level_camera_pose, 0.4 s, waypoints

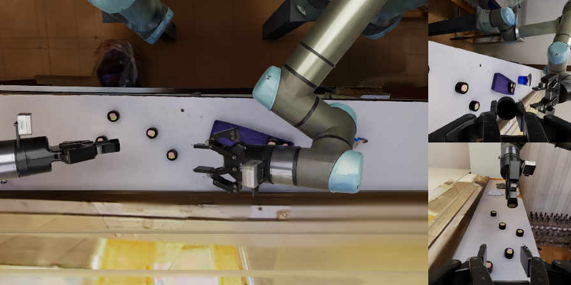R -40 682 -180, -89 46 -4, -6 -3 100, 49. L -245 687 -158, 89 46 3, 46 -89 5, 29. Camera 848, -1 98 -21, 100 1 0
R490671205411546496494497600049 L439672210589546503546411505029

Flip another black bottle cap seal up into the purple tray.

R476662205401514498498498600048 L449662207599514501514401501000
